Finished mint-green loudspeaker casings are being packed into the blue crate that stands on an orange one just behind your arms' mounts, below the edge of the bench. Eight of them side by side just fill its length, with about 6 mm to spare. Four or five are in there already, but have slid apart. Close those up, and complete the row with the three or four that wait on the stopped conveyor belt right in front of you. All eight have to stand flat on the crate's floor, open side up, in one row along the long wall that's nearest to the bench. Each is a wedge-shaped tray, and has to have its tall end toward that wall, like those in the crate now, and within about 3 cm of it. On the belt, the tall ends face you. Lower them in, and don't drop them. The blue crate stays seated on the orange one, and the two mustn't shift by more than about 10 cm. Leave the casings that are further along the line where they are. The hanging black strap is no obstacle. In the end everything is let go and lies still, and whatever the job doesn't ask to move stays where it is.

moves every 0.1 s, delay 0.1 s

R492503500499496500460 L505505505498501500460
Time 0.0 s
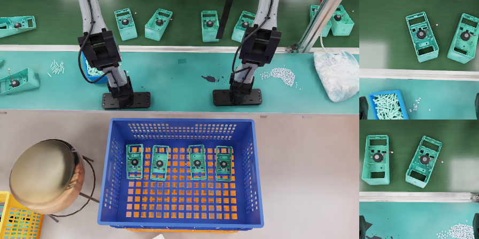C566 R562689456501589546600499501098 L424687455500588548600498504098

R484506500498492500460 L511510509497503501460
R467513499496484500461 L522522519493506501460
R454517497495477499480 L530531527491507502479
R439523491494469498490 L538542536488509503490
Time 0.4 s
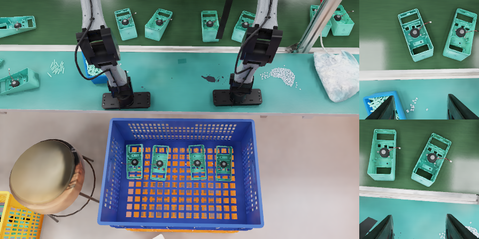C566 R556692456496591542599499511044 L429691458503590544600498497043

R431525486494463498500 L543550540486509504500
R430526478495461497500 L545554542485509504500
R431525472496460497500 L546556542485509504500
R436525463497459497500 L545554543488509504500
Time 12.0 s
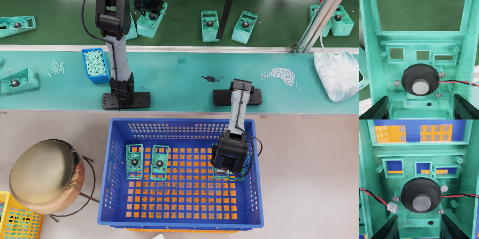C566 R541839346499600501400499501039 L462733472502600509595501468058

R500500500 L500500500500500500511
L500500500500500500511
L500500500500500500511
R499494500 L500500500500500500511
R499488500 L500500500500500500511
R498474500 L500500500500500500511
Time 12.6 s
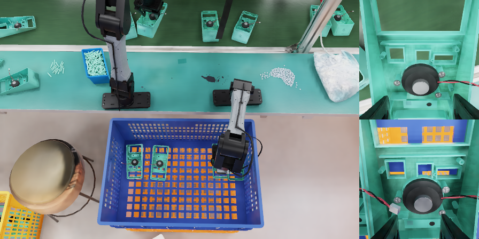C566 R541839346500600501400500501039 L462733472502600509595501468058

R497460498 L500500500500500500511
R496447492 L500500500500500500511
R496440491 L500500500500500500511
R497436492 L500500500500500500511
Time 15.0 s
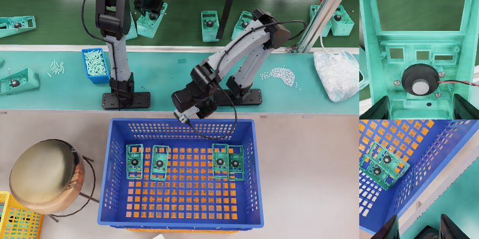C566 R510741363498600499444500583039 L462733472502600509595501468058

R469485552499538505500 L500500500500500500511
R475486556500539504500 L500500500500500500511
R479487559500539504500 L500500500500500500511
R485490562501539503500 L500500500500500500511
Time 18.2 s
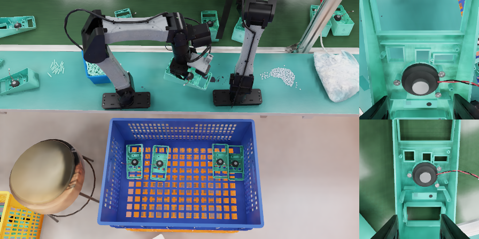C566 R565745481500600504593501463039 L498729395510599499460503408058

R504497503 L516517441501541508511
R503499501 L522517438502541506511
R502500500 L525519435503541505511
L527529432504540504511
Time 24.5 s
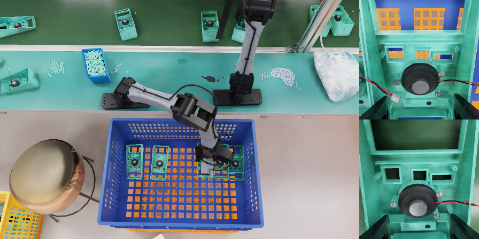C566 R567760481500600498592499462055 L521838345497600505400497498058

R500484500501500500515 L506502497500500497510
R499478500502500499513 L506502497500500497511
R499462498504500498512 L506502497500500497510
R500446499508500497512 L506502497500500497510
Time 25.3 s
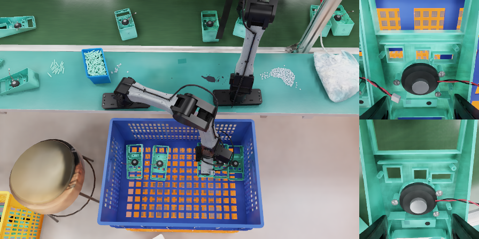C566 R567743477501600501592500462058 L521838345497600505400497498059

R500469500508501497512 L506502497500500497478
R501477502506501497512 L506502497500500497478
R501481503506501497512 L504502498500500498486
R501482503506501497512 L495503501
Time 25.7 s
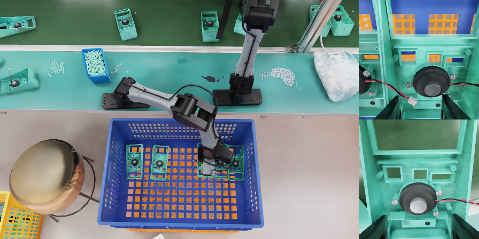C566 R567738476501600503592500462058 L524838344500600505400500499038

R501482503505501497512 L495503501
R501482503505501497512 L496502501
R501484503505501497512 L496501501
R501489502504501498512 L496501501
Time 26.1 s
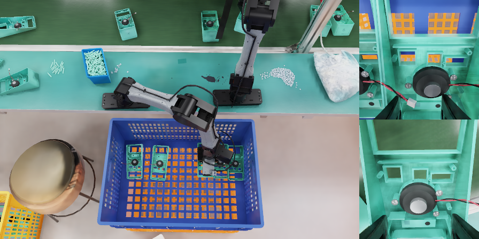C566 R567736476502600506592500462058 L524838345500600505400500499038

R500495501502500498512 L496501501
R499499501500500499512 L497501501
R499501501500500500512 L497501501
R500501501500500500512 L497501501
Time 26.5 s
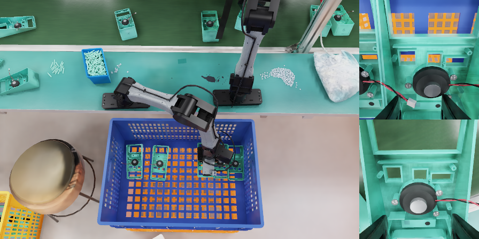C566 R567733477504600508592500461058 L524838345500600505400500499038

R500502500500500500512 L497501501
R500502500500500500512 L497501501
R500502500499500500512 L497501501
R500502500499500500512 L497501501
R500502500500500500512 L497500500
R500502500500500500512 L497500501
R500502500499500500512 L498500500
R500502500499500500512
R500502500500500500512
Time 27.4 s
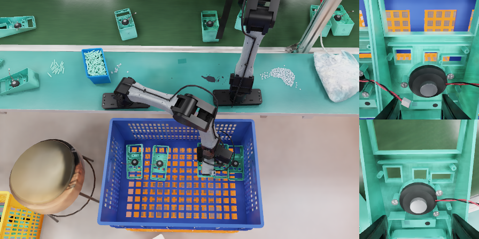C566 R567733477504600509592500461058 L523838345500600505400500498038

R500501500500500500512
R500502500499500500512 L500494500
R500502500499500500512 L500488500
R500502500499500500512 L500472499
R500501500499500500512 L506455495
R500501500499500501512 L516430489498500495500
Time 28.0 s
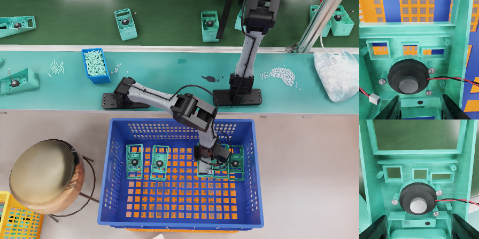C566 R567733477504600509592499461058 L518838348496600508400496498038

R500501500500500500512 L522414485497500494500
R500501500500500500512 L522403484497500493500
R500501500499500500512 L518400484497500494500
R500501500499500501512 L513400485497499495500
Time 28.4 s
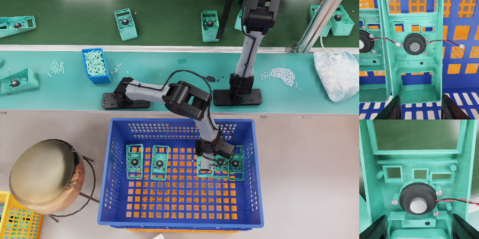C566 R567733477504600509592499461058 L520815346496600508400496498038

R500501500500500500512 L511401486497499494500
R499500499500500500512 L508402488497497494500
R500500499500500500512 L506401490497496495500
R500500499500500500512 L505401496496493494500
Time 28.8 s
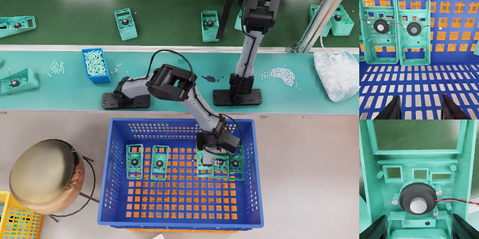C566 R567734477504600508592499461058 L519786345494599509400494496038

R500500499500500500512 L508400500495490492500
R499500499500500500512 L502405516493484491500
R500500499500500500512 L496413531492479490500
R500500499500500500512 L485429550492471491500
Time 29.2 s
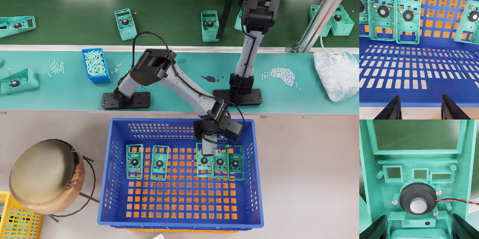C566 R567734477504600508592499461058 L517759349494600508401496485038

R499500499500500500512 L471445561493468494500
R499500499500500500512 L463461564493464496500
R500500499500500500512 L461469563493462495500
R500500499500500500512 L462475558493461495500
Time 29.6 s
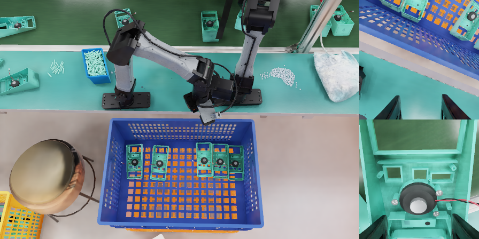C566 R567734477504600508592499461058 L508743371499600502413500451038

R500500499500500500512 L463479554494460495500
R500500499500500500512 L469484548495460495500
R500500499500500500512 L472486545496460495500
R500500499500500500512 L477488543497460495500
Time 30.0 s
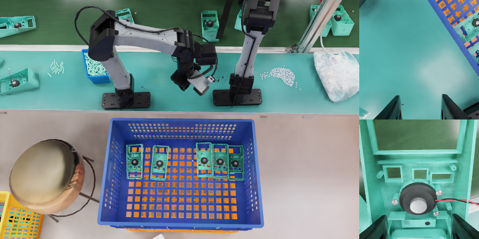C566 R567734477504600508592499461058 L498738391503600499443501418038

R500500499500500500512 L479489542497460495500
R500500500500500500512 L481490542498460496500
R500499500500500500512 L483490543498460496500
R500499500500500500512 L483490544499459496500
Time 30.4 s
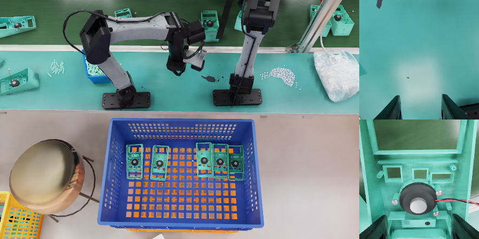C566 R567734477504600508592499461058 L491737408506600500485501401038

R500499500500500500512 L485490546500459496500
R491499499500496500512 L485489550500459497500
R483498497500492500512 L486488554501459497500
R464498491500484500512 L483488558501459497500
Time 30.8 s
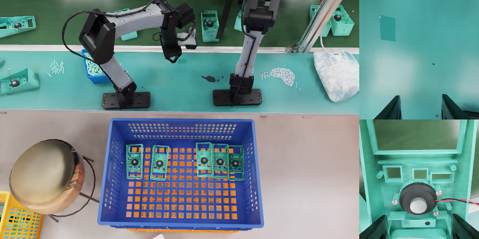C566 R566734477504600507593499462058 L484737423505600501530500405038

R452495487501477500512 L480487559502459497500
R437492480502468501512 L474487561503459498500
R430492474502463501512 L470487561503459498500
R429493466502459501512 L463488561503459499500
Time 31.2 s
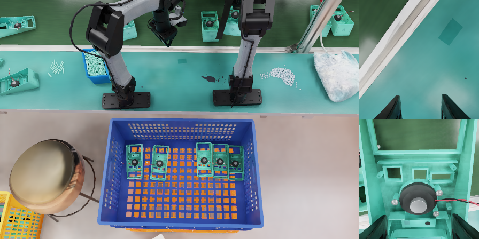C566 R548734471502600507599498487058 L476736442504600503569499428038

R431495462501458502512 L458489561503459499500
R437495457501458502512 L450490560502459500500
R440496454500457502512 L445491558502459500500
R446496450500457502512 L438494555502460501500
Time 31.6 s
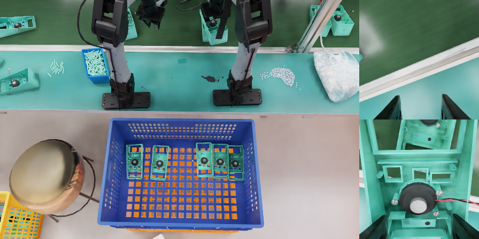C566 R526732458500600508595498531058 L462736463503600504594499466038

R451497446499457502512 L434496553502460501500
R458498443499457502512 L435500546502464501500
R463498441498457501512 L439503541502468501500
R469499439498457501512 L452506533502475501500
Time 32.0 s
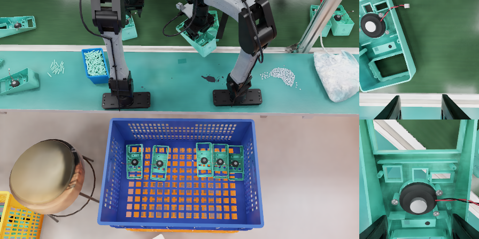C566 R509731441495600508571497571058 L440739479500600504600500508038

R473499439497458501512 L462508529502481501500
R479500439497458500512 L476507521502488501500
R482500440497457500512 L485505518503493501500
R486502440497457499512 L492498514504497501500
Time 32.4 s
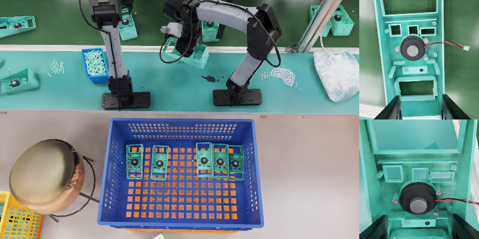C566 R499731421493600505532497595058 L430745486499600501596500528038

R488502440497457499512 L494493512504498501500
R491503441497457498512 L495490510504499501500
R493504442497457498512 L495490509504499501500
R494505442498458498512 L495491508504499501500
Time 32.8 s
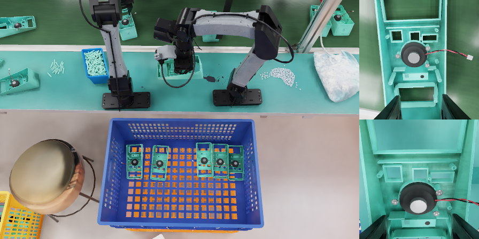C566 R494731402493600502486497599058 L429746487499600502596500529038

R495506442498458497512 L495491508504499501500
R496508441499458496512 L495492507503499501500
R495511441499458495512 L497494505
R493515439500458495512 L498497502
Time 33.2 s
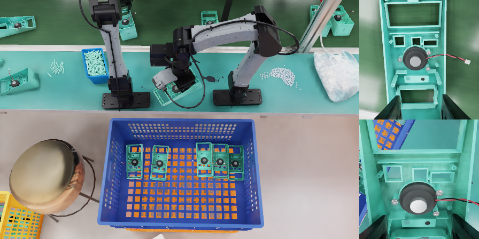C566 R493733383496600499443498582058 L428744489499600504595500530038

R490516437501458497512
R489524433501458499512
R491532433502458499512
R494549441503463498512
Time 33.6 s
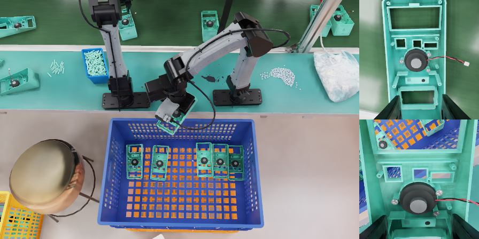C566 R491740361500600500413500549058 L428744490498600505595500530038

R496561450504467498512
R499574466504474498512
R506584481505479496512
R508589494505485495512
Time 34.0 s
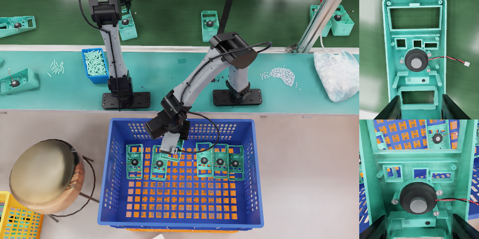C566 R487760343497600500402497518058 L428744490498600505595500530038

R508590499505488495512
R509590504505490495512
R510590507505492495512
R511584510504493495512
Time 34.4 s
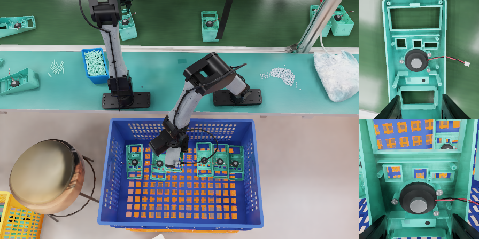C566 R487789340497600501400497508058 L428744490498600505595500530038

R511578511504495496512
R511565511503496496512
R508555509502497497512
R502539504501497498512
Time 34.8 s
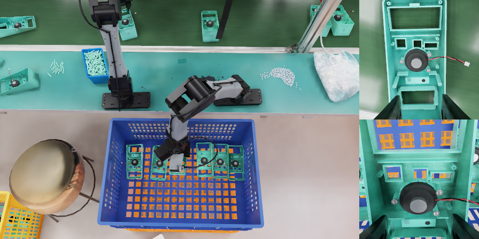C566 R490814343500600504400500504058 L428744490498600505595500530038

R499529502500497499512
R499518501500498499512
R500512502500498499512
R500508502500498499512
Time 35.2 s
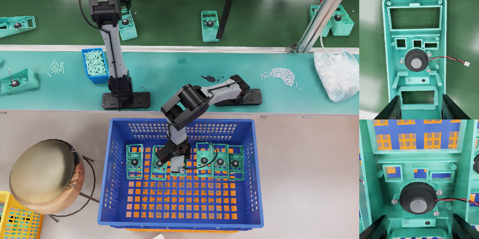C566 R490821343500600504400500503058 L428744490498600505595500530038

R500508502500498499512
R501508502501498498512
R501508502501498498512
R502506502501499499512
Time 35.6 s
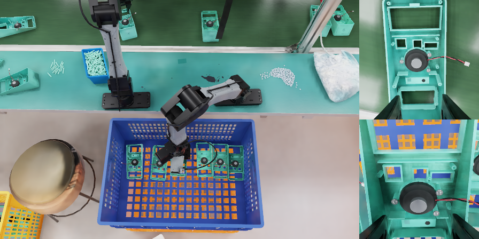C566 R490822343500600504400500502058 L428744490498600505595500530038

R502503503500499499512
R501502502500500499512
R501501501500500499512
R501501501500501499512
